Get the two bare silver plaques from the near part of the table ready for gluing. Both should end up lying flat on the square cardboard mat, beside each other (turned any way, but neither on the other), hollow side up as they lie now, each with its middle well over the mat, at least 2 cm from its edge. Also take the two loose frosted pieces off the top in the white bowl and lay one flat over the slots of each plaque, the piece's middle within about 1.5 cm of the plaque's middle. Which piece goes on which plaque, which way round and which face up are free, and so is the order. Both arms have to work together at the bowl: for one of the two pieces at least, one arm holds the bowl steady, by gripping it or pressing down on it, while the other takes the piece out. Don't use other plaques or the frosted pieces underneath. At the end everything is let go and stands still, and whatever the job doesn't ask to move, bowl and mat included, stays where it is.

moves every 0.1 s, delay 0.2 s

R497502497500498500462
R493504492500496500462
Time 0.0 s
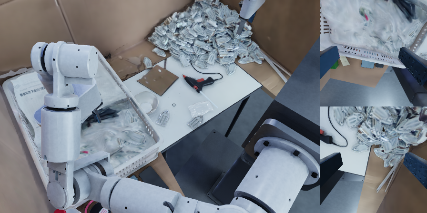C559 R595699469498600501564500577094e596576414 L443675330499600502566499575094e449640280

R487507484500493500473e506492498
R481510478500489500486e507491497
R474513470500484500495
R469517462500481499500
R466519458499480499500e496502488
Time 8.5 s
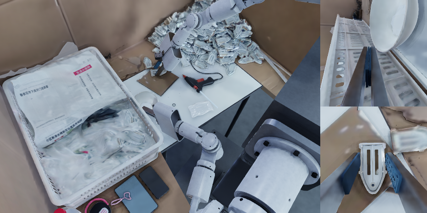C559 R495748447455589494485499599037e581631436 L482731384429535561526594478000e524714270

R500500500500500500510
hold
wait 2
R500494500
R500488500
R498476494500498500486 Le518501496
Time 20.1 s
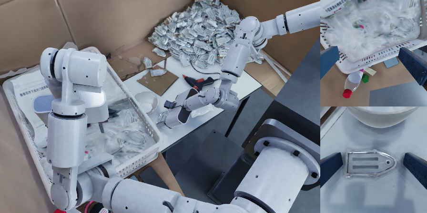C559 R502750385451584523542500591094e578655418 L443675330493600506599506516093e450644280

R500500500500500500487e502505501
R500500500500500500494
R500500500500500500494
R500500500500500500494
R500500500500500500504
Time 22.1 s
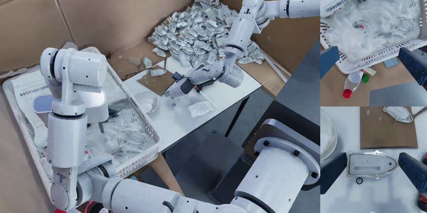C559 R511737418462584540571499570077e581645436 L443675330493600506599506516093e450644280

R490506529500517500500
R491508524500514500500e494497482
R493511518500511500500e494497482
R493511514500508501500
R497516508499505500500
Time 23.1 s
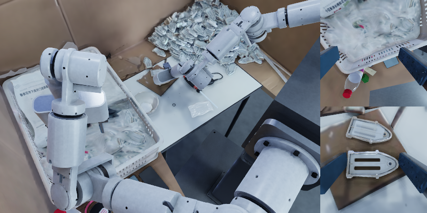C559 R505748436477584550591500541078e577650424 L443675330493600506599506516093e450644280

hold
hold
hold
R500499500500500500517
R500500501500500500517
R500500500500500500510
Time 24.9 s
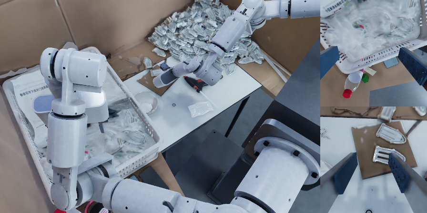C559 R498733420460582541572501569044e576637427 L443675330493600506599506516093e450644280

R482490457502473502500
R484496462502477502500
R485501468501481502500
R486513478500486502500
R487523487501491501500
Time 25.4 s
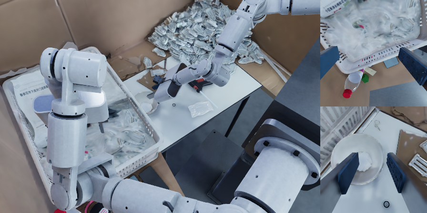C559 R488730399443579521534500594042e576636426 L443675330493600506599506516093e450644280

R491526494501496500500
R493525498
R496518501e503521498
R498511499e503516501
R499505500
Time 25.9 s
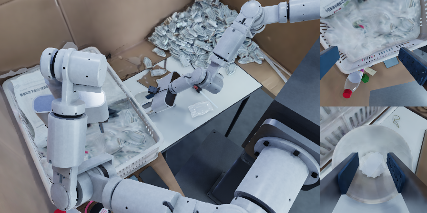C559 R483741397441579517527499596042e576644423 L443675330493600506599506516093e450644280

hold
hold
hold
R499504500500499500478
R498509500500499500478
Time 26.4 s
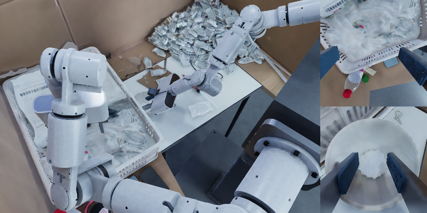C559 R483743397441579517527499596042e577648422 L443675330493600506599506516093e450644280

R497511500500500500488
R497512499
R498508499
R499504499
R499502500e503509502
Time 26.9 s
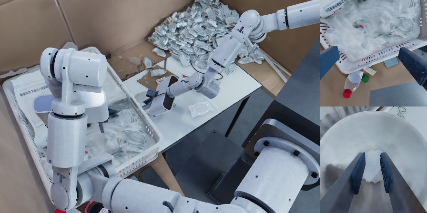C559 R482747397441579517527500596022e577651421 L443675330493600506599506516093e450644280

R500502500e503510503
R501502500
hold
R500500499500489500500
R499500499500479500500
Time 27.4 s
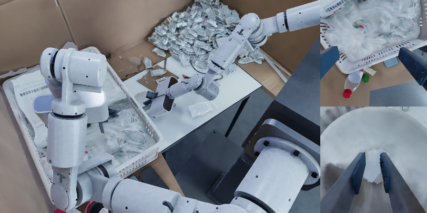C559 R481748396440579516526500597021e578653423 L443675330493600506599506516093e450644280

R499500503500477500500
R500500500500476500500
R501500500500476500500
R501500501499477500500
R500499502499488500500
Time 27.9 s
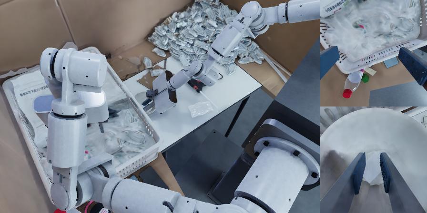C559 R481748395439579489481499598021e580649432 L443675330493600506599506516093e450644280

R499498502
R500496500500500500517
R500493499500500500517
R500495500500500500508
hold
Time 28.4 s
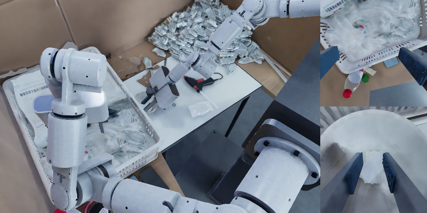C559 R481747396441579483471499596038e580645435 L443675330493600506599506516093e450644280

hold
hold
R499500501499507504500
R498500502498515508500
R498501503500517506500
R498501503500517501500
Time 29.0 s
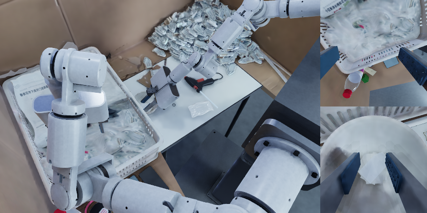C559 R481746396435575488482500598038e581648435 L443675330493600506599506516093e450644280

R499500500500517500500
R499500499500517500500e491501476
R499500500500517500500e490498473
R498500501501517500500
R499501500500517500500
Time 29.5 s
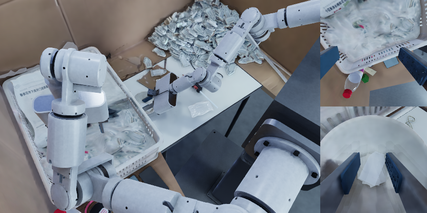C559 R480746398434574510515500599038e581657429 L443675330493600506599506516093e450644280

R499500499500517500500
R500502499500509500500
R500504497
R500504500
R500503500
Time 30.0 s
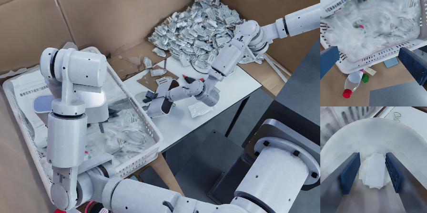C559 R480747398437574524535499593038e579659417 L443675330493600506599506516093e450644280

R500502500
hold
hold
hold
R500500500500500500482
R500501500500500500482
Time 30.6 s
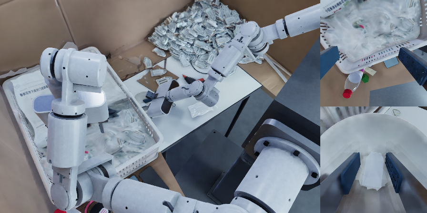C559 R480748398438574524536499593038e579659417 L443675330493600506599506516093e450644280

R500501500500500500491
hold
hold
hold
hold
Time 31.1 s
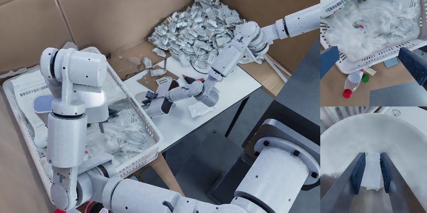C559 R480748398437574524536499593021e579659419 L443675330493600506599506516093e450644280

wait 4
R500500499500492500500
R499500498500484500500
R500500501500482500500
R500500501500481500500
R500499501500489500500
R500498502
R500495500500500500517
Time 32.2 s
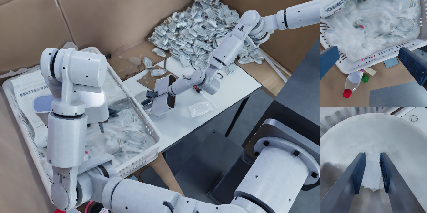C559 R479748398433574506508499600021e581657429 L443675330493600506599506516093e450644280

R500493500500500500517
R500495501501500500508
hold
hold
hold
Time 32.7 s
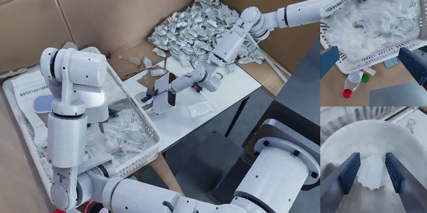C559 R479746397433574506508499600038e581655430 L443675330493600506599506516093e450644280

hold
R502501500499506496500
R504502500499512492500
R504502498499513495500
R504501499499513499500
R503503500500507500500
R501504499
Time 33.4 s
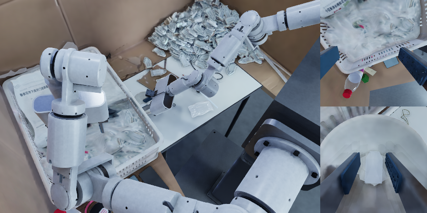C559 R481747397441579516526500597038e578654423 L443675330493600506599506516093e450644280

R500504500
R500503500
hold
R500501500
hold
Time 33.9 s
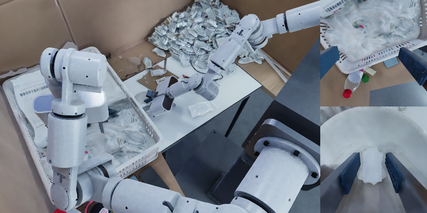C559 R481748398441579517528500596038e578655421 L443675330493600506599506516093e450644280

hold
R500500500500500500482
R499500499500500500482
R500501500500500500491
hold
hold
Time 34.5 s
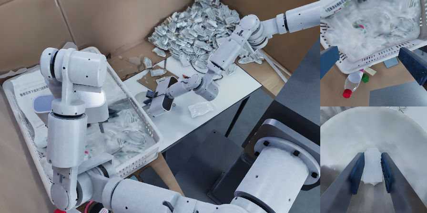C559 R481748397441579518528500596024e578655421 L443675330493600506599506516093e450644280

hold
R500500500500500500506
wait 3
R501494500
R503488499
R506476499
R508467499
R514467514500493499500
R520471529500487498500e512457553
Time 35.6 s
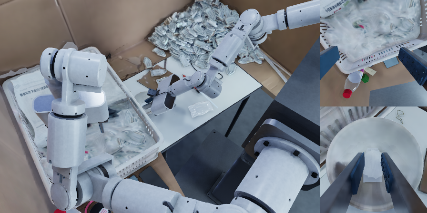C559 R484739396441579517527499596024e580648429 L443675330493600506599506516093e450644280

R522486546501482497500e521460560
R521499554501478497500
R520505554500481497500
R519504547500483497500
R515506537500485498500
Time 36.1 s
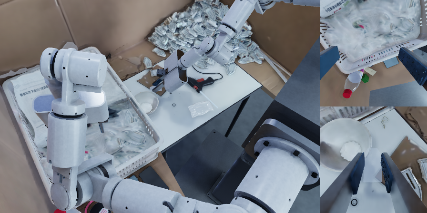C559 R495734417443582497493498600024e588632450 L443675330493600506599506516093e450644280

R512508532499488498500e502472499
R509513523499491498500e492475485
R504512517500494500500
R503517508500497500500
R502521506500498499500e488505481
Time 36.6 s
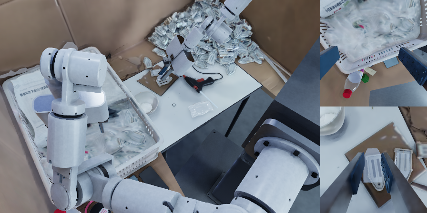C559 R502739431447584485471499596024e591623454 L443675330493600506599506516093e450644280

R501516501e490505484
R499509500
R500505500
Re503504505
Re503503506
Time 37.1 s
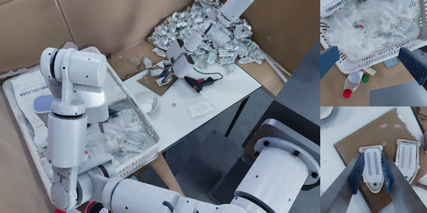C559 R503746433448584484469499595024e587624448 L443675330493600506599506516093e450644280

hold
hold
hold
R500500500500500500518
R500500500500500500518
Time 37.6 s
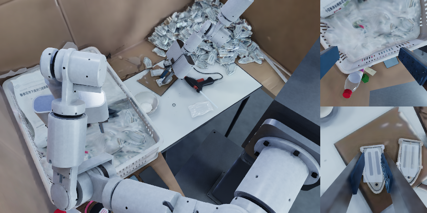C559 R503746433448584484469499595024e587625449 L443675330493600506599506516093e450644280

R500500500500500500510
hold
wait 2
R500494500
R500489500
R502477502500502498528
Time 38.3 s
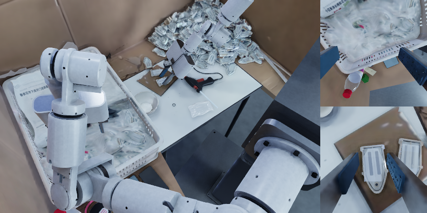C559 R503746433448584484469499595042e587622447 L443675330493600506599506516093e450644280

R505468505501504496528
R508464509503507493518
R514465514503510490500
R514469514504508490500
R513475512503508490500
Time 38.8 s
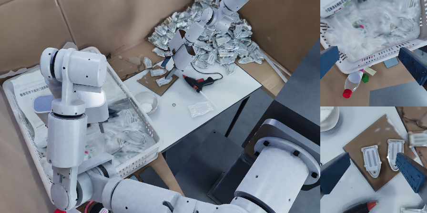C559 R507731437456589491482502598070e584607435 L443675330493600506599506516093e450644280

R510481509502507492500
R508485508502505494500e501490488
R506491505502503496500e503493499
R504494504501502497500
R502497501
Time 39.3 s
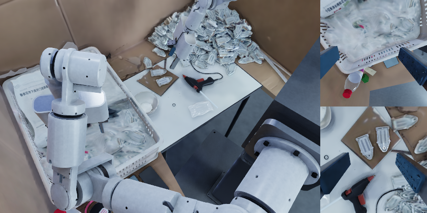C559 R513722441468595499494500600070e582598420 L443675330493600506599506516093e450644280

hold
hold
hold
hold
hold
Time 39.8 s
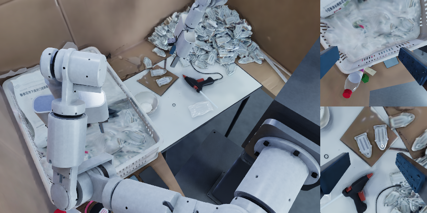C559 R513721442469595499496500600070e582597419 L443675330493600506599506516093e450644280

hold
hold
hold
hold
hold
